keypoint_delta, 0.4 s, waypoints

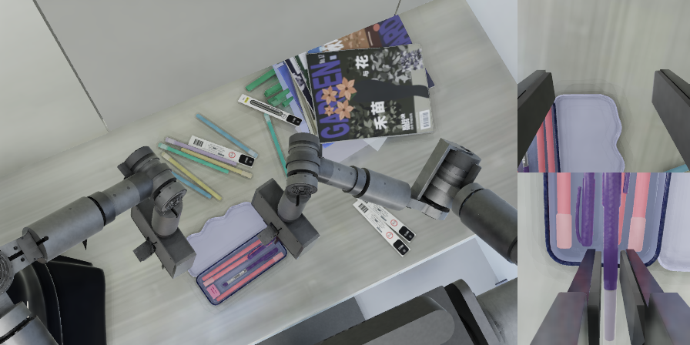R 36 1479 326, -14 99 -10, -62 -1 79, 9. L -204 1392 271, -19 97 -13, -58 -1 82, 47. Camera 1535, 0 95 30, 100 0 0

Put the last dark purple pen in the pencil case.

R444501452492500504502500494 L500500500498500504503500496
